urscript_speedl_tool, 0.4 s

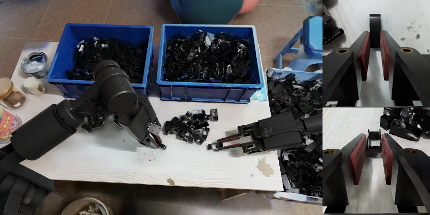R 169 728 212, -86 50 -6, -7 1 100, 18. L -51 731 225, 22 97 -11, -48 1 -88, 13. Camera 754, -4 90 43, 100 5 0

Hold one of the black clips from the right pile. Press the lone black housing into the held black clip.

speedl(in_tool([0.001, 0.000, 0.000, 0.00, 0.00, 0.00]), a=5) # right
rq_move(255) # right
speedl(in_tool([0.017, -0.005, -0.026, 0.00, 0.00, 0.00]), a=5) # left
rq_move(255) # left
